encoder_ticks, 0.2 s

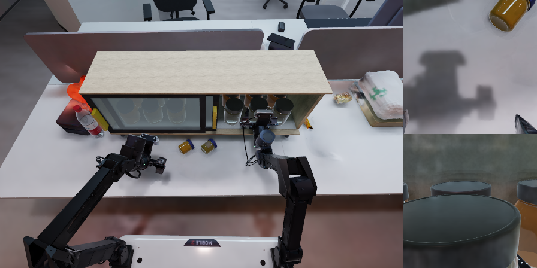R joints 6 124 64 68 7 -1, 586 -253 167, 99 0 12, 0 -100 -1, 82. L joints -17 79 67 -47 -1 -1, 332 204 155, 45 -14 -88, -28 -96 1, 88. Camera 6 -15 891, 52 2 -85, 2 -100 -1
2120,3457,2781,2825,2129,2037,82,1850,2944,2805,1514,2032,2040,88

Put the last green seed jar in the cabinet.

2120,3464,2768,2837,2130,2037,89,1850,2944,2805,1514,2032,2040,89
